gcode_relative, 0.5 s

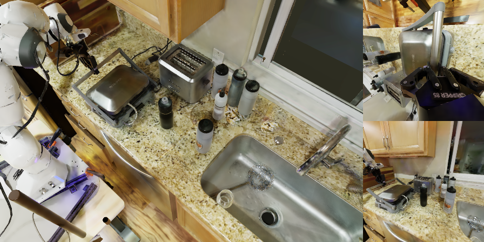R 464 207 432, 2 -50 -87, -5 87 -50, 21. Camera 55 -740 1436, 40 36 -84, 66 -75 -1

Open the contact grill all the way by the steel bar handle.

G91 G1 X5.2 Y-65.9 Z68.6 A18.2 B1.2 C0.6 S0.0
